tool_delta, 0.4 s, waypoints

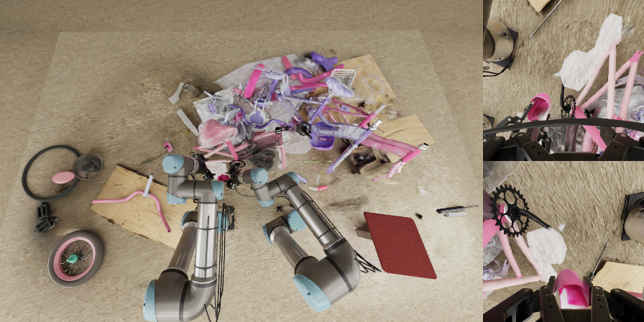R -69 1014 159, -56 82 10, -17 0 -99, 44. L -150 921 199, 34 93 15, -45 2 89, 87. Camera 1248, 2 97 25, 100 -2 0

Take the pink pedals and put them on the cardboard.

R500500500500500500460 L514455562522478547500
